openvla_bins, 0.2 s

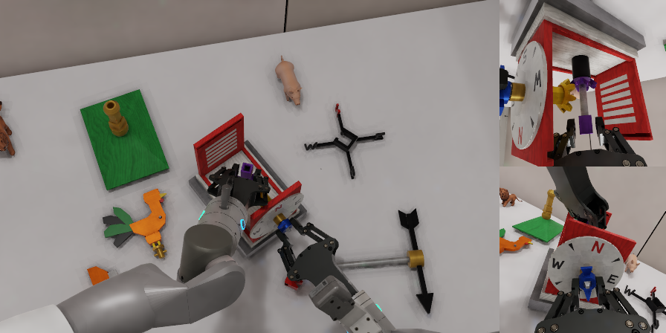R 60 97 1015, -60 -73 34, 73 -67 -14, 21. L -6 11 1009, 18 -39 90, -97 -22 10, 27. Camera 1065, 0 -39 -92

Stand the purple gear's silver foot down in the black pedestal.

129 128 128 132 132 126 13 127 130 123 128 128 128 95
